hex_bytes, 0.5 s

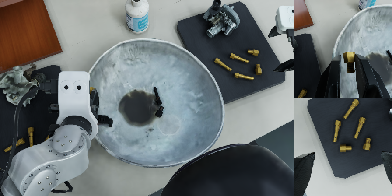R 272 589 338, -52 85 -1, 0 2 100, 80. L -109 561 236, 3 58 81, 100 0 -3, 15. Camera 690, 0 93 37, 100 0 0

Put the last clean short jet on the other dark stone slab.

8008008008008008000006AE5516847BB77F828FFF
